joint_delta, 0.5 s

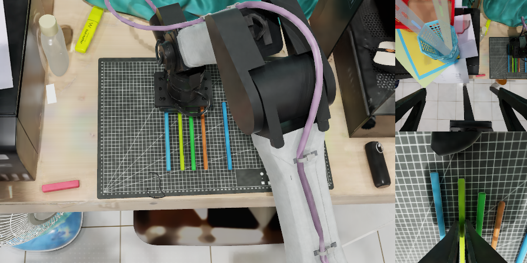R joints 20 145 87 -27 2 19, 415 -77 17, 10 -1 -100, 1 -100 1, 6. L joints 13 74 92 -80 5 11, 272 268 452, 47 2 -88, 3 -100 -1, 90. Camera -2 -1 845, 40 -12 -91, -5 -99 11

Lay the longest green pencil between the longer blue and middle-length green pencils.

R501500501501501501513
